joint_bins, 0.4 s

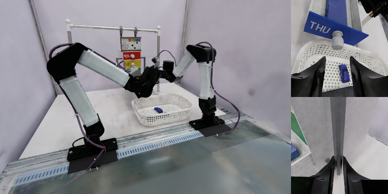R joints 18 103 49 56 -27 0, 451 -83 183, 71 70 3, 70 -71 1, 12. L joints -83 75 40 2 -73 -63, 193 21 180, 98 -12 -17, -2 -87 50, 40. Camera -499 243 456, 86 -30 -40, -33 -94 0

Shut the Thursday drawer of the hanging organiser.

128 128 128 128 128 128 0 146 133 121 168 144 156 113
